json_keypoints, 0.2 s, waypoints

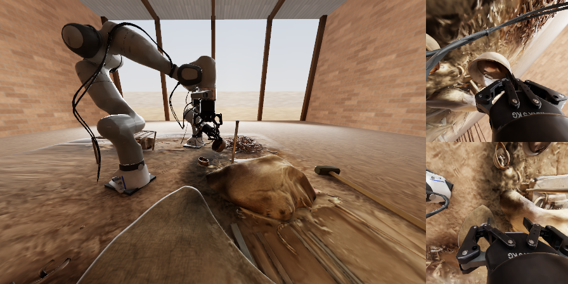R 388 -230 296, -1 -1 -100, 85 52 -1, 87. L 364 85 189, 76 26 -60, 30 68 67, 9. Camera 628 -797 426, -33 90 -27, 94 35 0
{"right": {"points": [389.0, -229.8, 415.6, 342.6, -258.3, 296.0, 434.0, -202.5, 295.2]}, "left": {"points": [272.8, 53.8, 261.2, 368.3, 94.5, 199.3, 359.6, 74.7, 179.7]}}

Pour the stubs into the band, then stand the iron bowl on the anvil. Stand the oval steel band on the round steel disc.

{"right": {"points": [389.0, -229.8, 415.6, 342.4, -258.4, 296.0, 434.1, -202.4, 295.1]}, "left": {"points": [268.9, 40.7, 254.8, 358.1, 77.2, 182.6, 349.5, 65.6, 168.9]}}
